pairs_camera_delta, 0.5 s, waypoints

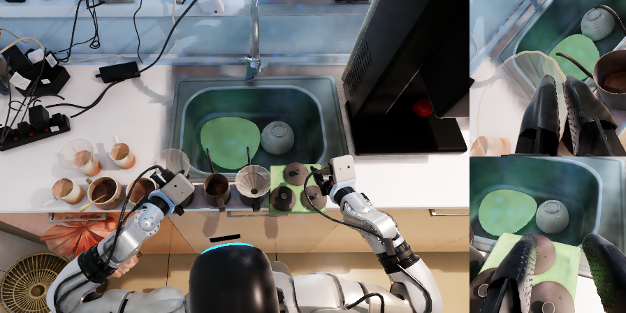R 227 29 761, -22 -55 81, 97 -23 10, 39. L -126 48 726, 35 -54 76, 67 71 19, 7. Camera 862, -3 -44 -90

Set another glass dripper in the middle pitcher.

R: position x=+0 y=+0 z=+0 rotation rx=-0.1 ry=+0.0 rz=+0.0 grip=+1 | L: position x=+16 y=+9 z=+6 rotation rx=-2.7 ry=+0.5 rz=+3.0 grip=-7
